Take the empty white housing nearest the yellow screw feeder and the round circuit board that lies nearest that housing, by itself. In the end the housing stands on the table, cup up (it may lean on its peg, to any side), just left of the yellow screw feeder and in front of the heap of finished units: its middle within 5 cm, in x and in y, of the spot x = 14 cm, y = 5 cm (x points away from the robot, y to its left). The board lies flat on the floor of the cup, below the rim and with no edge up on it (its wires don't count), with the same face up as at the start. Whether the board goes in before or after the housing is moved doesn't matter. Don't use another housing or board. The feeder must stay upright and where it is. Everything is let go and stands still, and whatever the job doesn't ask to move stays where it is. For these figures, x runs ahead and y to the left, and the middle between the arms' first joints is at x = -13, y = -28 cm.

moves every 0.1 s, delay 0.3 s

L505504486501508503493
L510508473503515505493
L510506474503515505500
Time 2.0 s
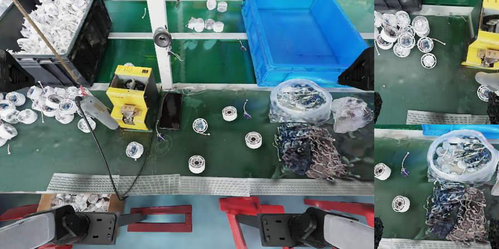C563 R587562309498588548600501501094 L411561308498587549600501502094

L513501471506519506493
L515502470507522506493
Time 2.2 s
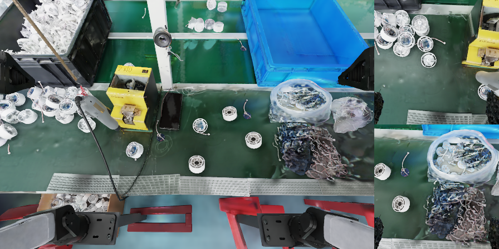C563 R587562309498588548600501501094 L411563306499588548600502500090

L520510465505526507489
L524508465507529507492
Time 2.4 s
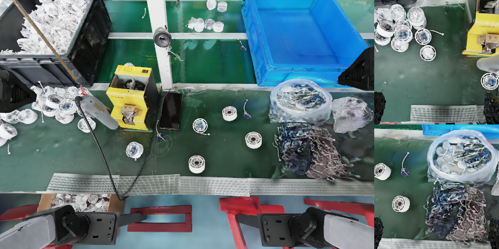C563 R587562309498588548600501501094 L412564301499587549600505493086

L528506469506530506490
L531507472504531504493
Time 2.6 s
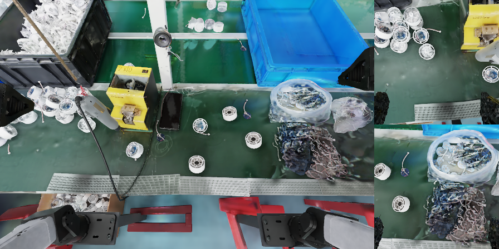C563 R587562309498588548600501501094 L414565296501586551598509484080

L534507475502532503491
L537509476500533501494
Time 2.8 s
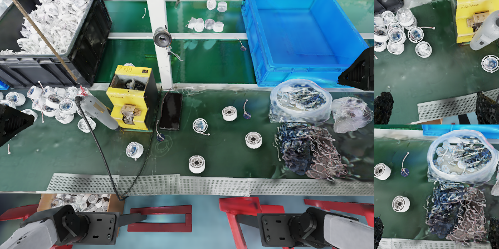C563 R587562309498588548600501501094 L417566290503584554595514472073

L540509476499533501492
L541508477499532500494
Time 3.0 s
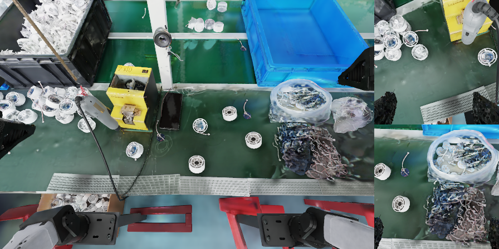C563 R587562309498588548600501501094 L420566287507583556590519461067

L541509478498531500491
L539509480498529500494
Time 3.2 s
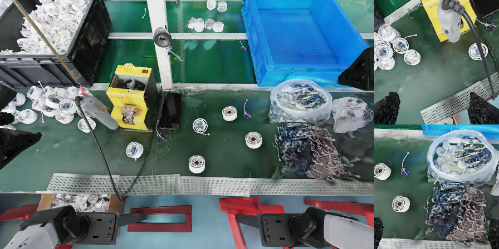C563 R587562309498588548600501501094 L425567285514582555582521447062

L537511484498528500492
L534512487499527501494
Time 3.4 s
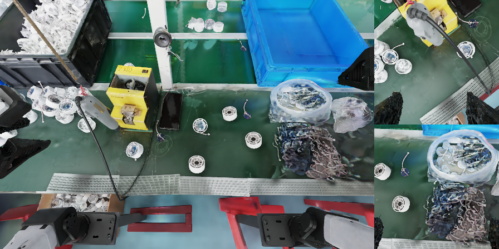C563 R587562309498588548600501501094 L431568282522582552572522434056

L532515494500525504500
L532515500501525507500
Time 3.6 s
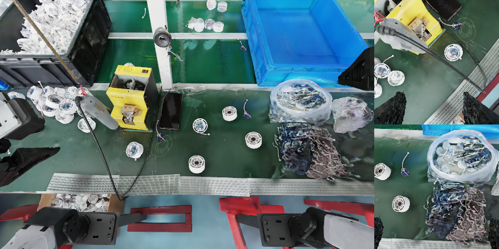C563 R587562309498588548600501501094 L438569279530582548560523424051

L531518507502524510500
L528521513502522512500
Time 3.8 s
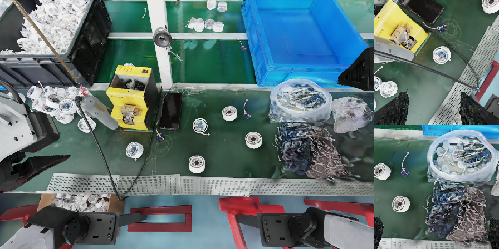C563 R587562309498588548600501501094 L443571277535583542548522415047

L526524518503521513500
L525525520504521513500
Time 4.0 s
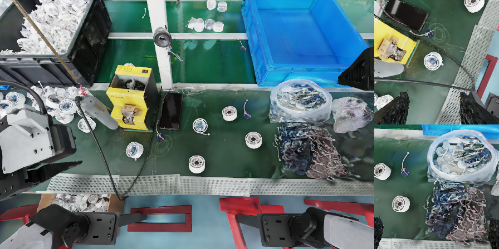C563 R587562309498588548600501501094 L448573276539585536534523409046

L524525520505523513500
L524526520505524513500
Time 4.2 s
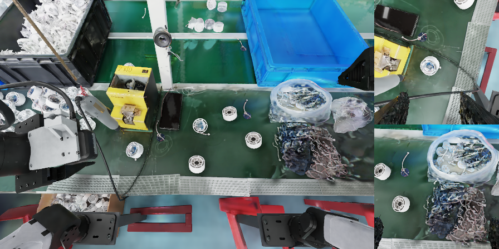C563 R587562309498588548600501501094 L453577277537588530521524405046

L523526520505525513500
L521525520505525513500
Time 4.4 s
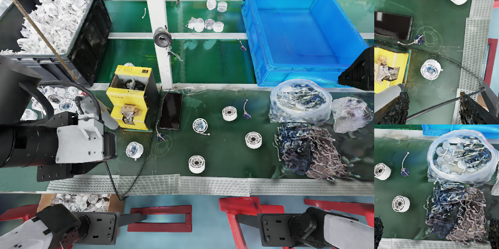C563 R587562309498588548600501501094 L457581280534590526509524403046

L520527521503526513500
L519528521502526514500
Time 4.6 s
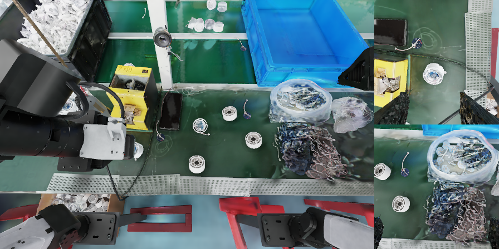C563 R587562309498588548600501501094 L461586283530593522496525403046

L517529524500526513500
L517527526499525511500
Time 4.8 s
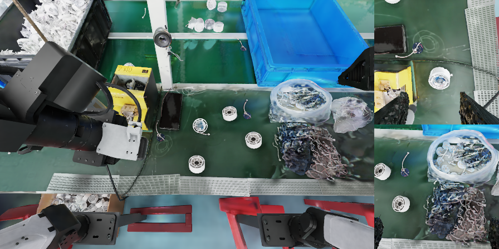C563 R587562309498588548600501501094 L465590286526595520482525405046

L514517523500520507500
L512517524500520507500
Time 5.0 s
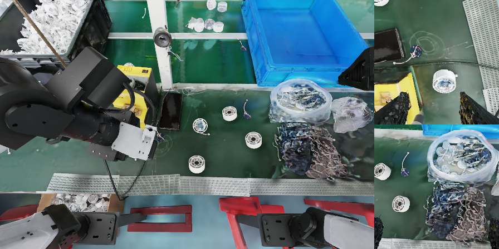C563 R587562309498588548600501501094 L467597289520597515469521407046

L509519526499521508500
L506517523498517508500
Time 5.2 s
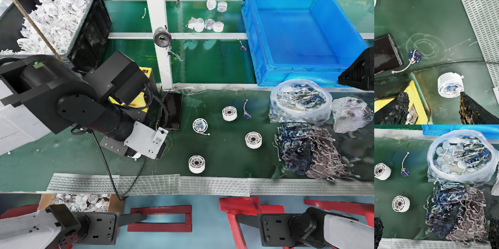C563 R587562309498588548600501501094 L470602293516598510458516411046

L503523523497518509500
L501525522496520510500
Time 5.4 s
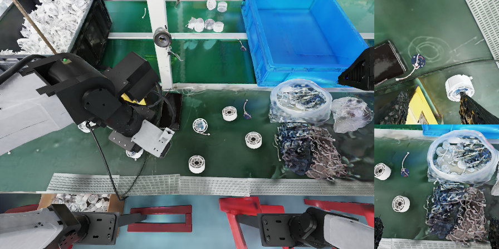C563 R587562309498588548600501501094 L472605296513599508449514415046

L500519518497517509500
L498524516497513507500
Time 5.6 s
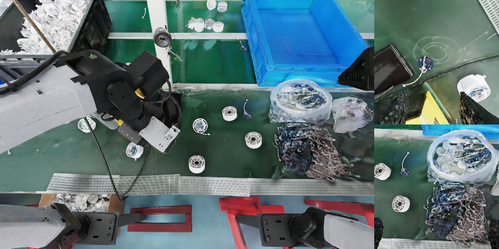C563 R587562309498588548600501501094 L474610300510599506442511420046

L496524512498510505500
L496526513498508505500
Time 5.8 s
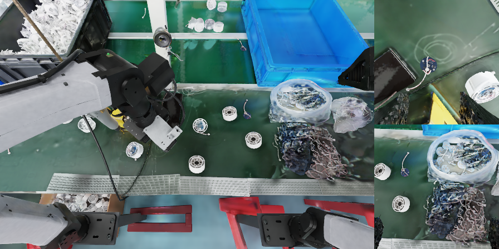C563 R587562309498588548600501501094 L475614304506600503434506425046

L496520509498506504500
L495519505498504503500
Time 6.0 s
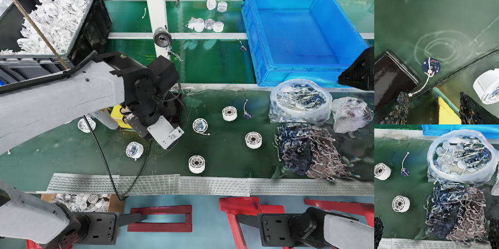C563 R587562309498588548600501501094 L475618306503600502430504429046

L494517502498502502500
L493519500497502503500
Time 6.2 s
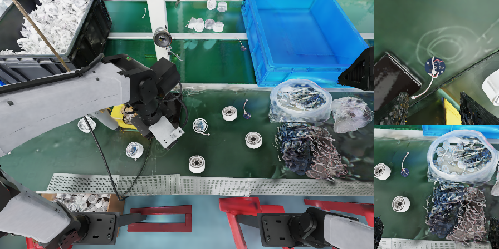C563 R587562309498588548600501501094 L475621308502600502428503431046

L491522497496501504500
L490521496495501504500
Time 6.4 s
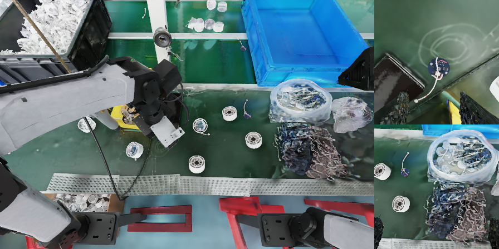C563 R587562309498588548600501501094 L476623310502600503427504432046

L490519495496501504500
L490518495496501504500
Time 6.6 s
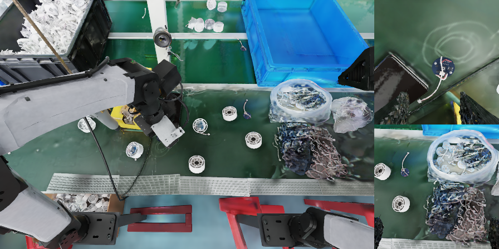C563 R587562309498588548600501501094 L476625311503600504426505433046

L490518494496501504500
L490518495495501504500
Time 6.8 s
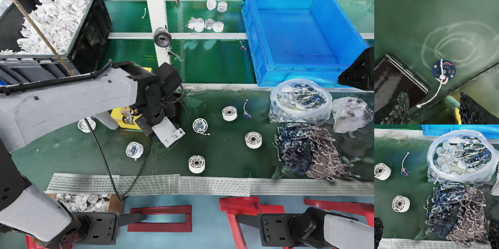C563 R587562309498588548600501501094 L476627311503600503426504433046

L490515494495501504500
L490512494495501504500
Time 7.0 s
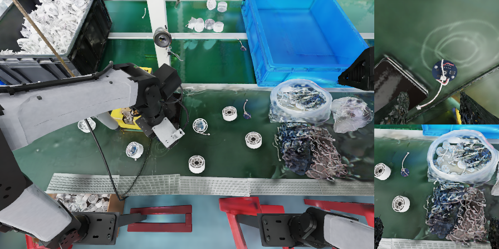C563 R587562309498588548600501501094 L476628311503600504426505433046

L490509493496501504500
L490509492495500504500
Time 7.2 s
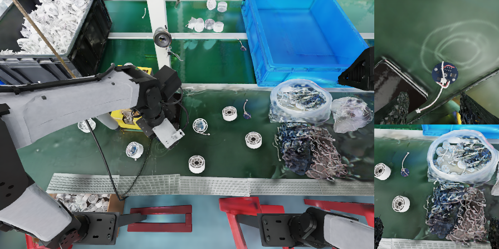C563 R587562309498588548600501501094 L476629312503600504426505433046

L490509491495500504500
L490509491495500504500
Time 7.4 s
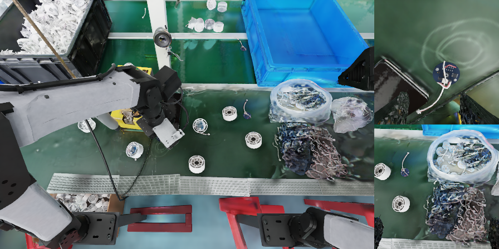C563 R587562309498588548600501501094 L476630312503600504426505433046

L491508492495500504500
L493505493496501503500
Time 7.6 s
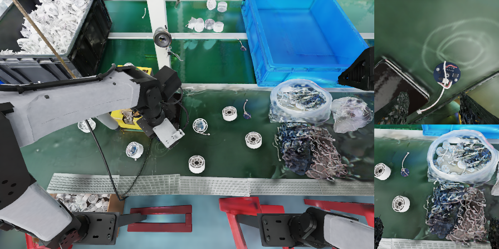C563 R587562309498588548600501501094 L476630312503600504426505433046

L494502494497501503500
L496500494
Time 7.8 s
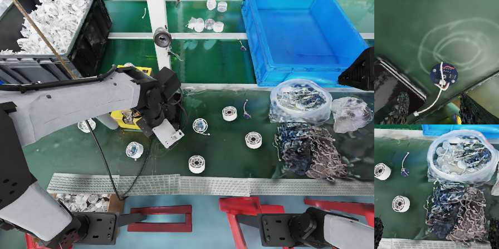C563 R587562309498588548600501501094 L475631312502600503426503433046

L497500495
L498500497
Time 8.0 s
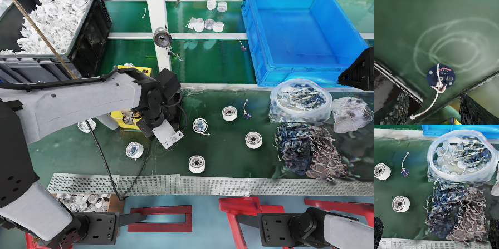C563 R587562309498588548600501501094 L474632311501600501426502433046

L499500498
hold
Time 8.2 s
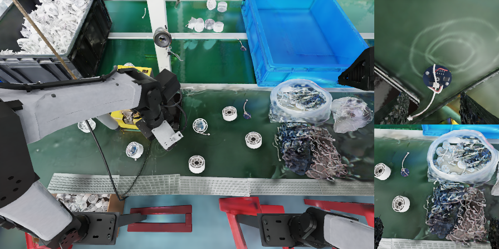C563 R587562309498588548600501501094 L474632311500600500426500433046

hold
hold
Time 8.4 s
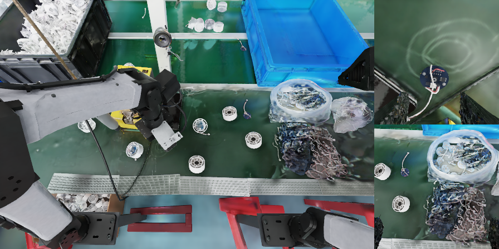C563 R587562309498588548600501501094 L474632310500600500426500433046

hold
L500505501
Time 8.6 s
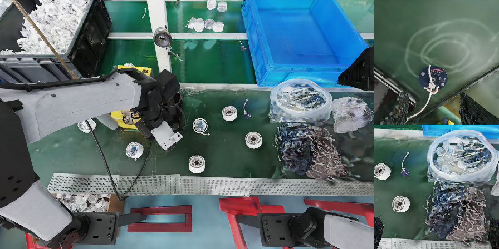C563 R587562309498588548600501501094 L473632310500600499426499433046

L500509501
L500511502
L502509505
L504508507503499498500
L504508509504499497500
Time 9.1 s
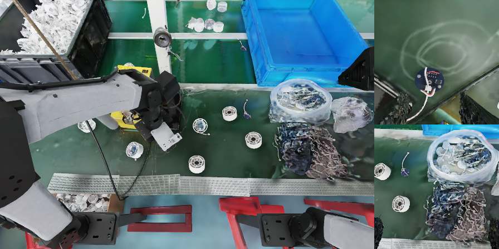C563 R587562309498588548600501501094 L473633309498600498425497433046

L504510508503499497500
L505507509503499497500
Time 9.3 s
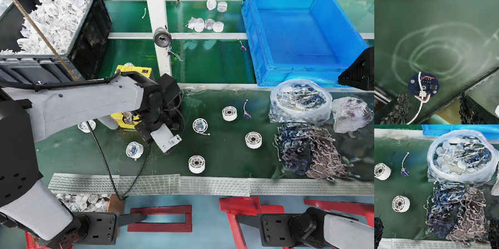C563 R587562309498588548600501501094 L472635308498600496425496434046

L505506510504499497500
L505505510504499497500
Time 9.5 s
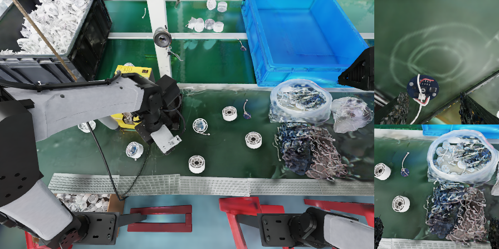C563 R587562309498588548600501501094 L472636308498600496425496434046

L505504509504499497500
L505503509503500498500
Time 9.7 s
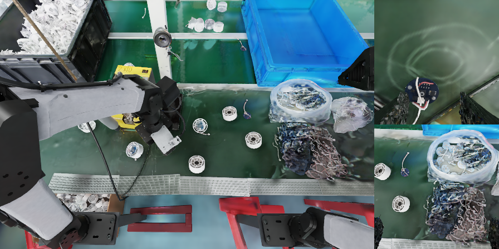C563 R587562309498588548600501501094 L472637308498600496425496434046

L504502509503499498500
L504501509503499498500
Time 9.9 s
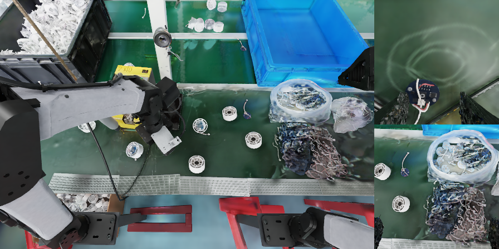C563 R587562309498588548600501501094 L472638308498600497425496433046

L504501509503499498500
L505501509503499498500
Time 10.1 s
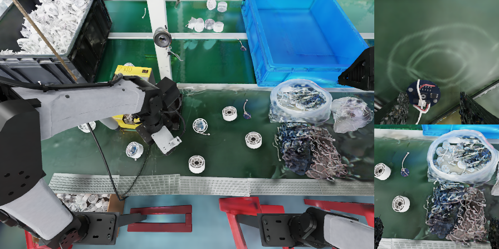C563 R587562309498588548600501501094 L472638308498600497425496434046

L505501508503499498500
L504501508503499498500
L505500508503499497500
L504500507503499498500
L503500506
L503500506
L503500505
hold
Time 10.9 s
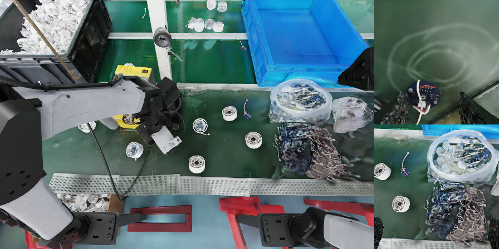C563 R587562309498588548600501501094 L472638308498600497425497433046

L498498494
L497498494
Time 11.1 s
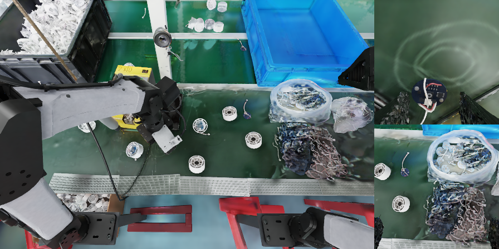C563 R587562309498588548600501501094 L473639311500600500426500433046

L497498494
L497498494
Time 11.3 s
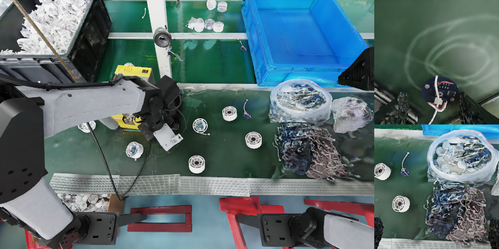C563 R587562309498588548600501501094 L474639312501600501426502433046

L497498494
L497499493
L497500492
L497500492
L497501494
L497502494
L497503494
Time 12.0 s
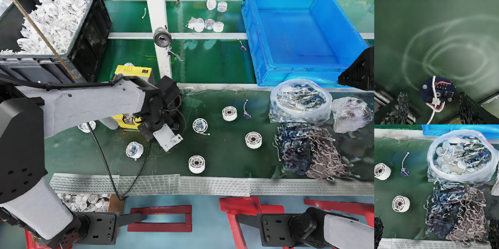C563 R587562309498588548600501501094 L474639311501600501426501433046

L497502494498501501495
L497502494498501501495
L497502495499501500491
L498502496499501500491
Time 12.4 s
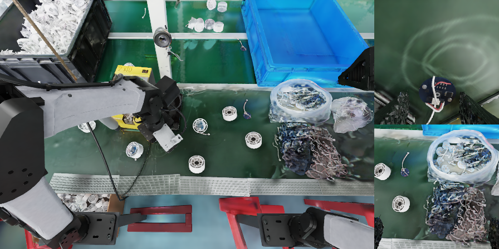C563 R587562309498588548600501501094 L473639311500600501426501432045

L498502497499501500491
L499502498499500500491
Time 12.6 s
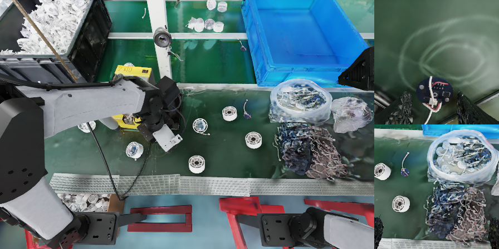C563 R587562309498588548600501501094 L473639311500600500426500432040

L499502498499500500491
L499502498499500500491
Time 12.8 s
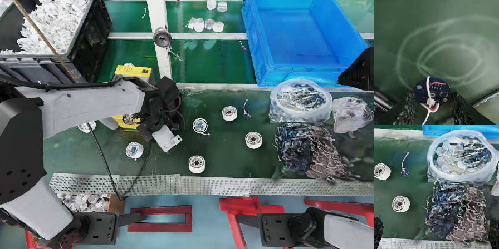C563 R587562309498588548600501501094 L473639311500600500426500432033

L499502498499500500495
L500502498499500500495
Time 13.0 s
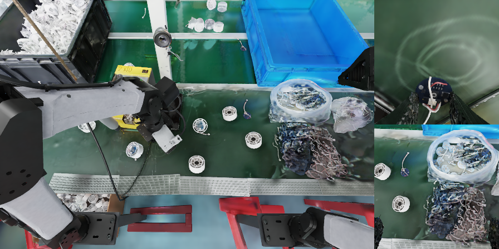C563 R587562309498588548600501501094 L473639311500600500426500432029

L500502498499500500495
L500502498499500500506
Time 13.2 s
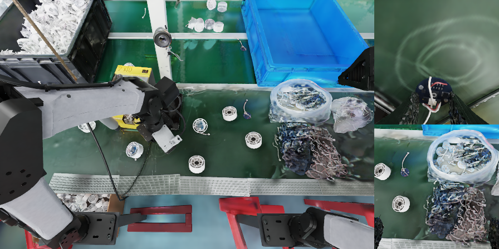C563 R587562309498588548600501501094 L473639311500600500426500432029

L500502498
L500502498
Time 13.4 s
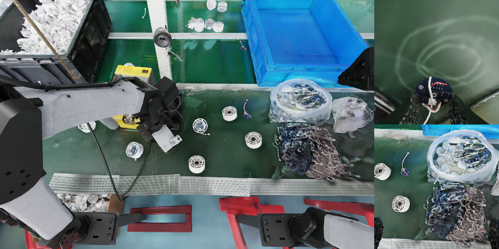C563 R587562309498588548600501501094 L473639311500600500426500432029

L499502498
L499502498
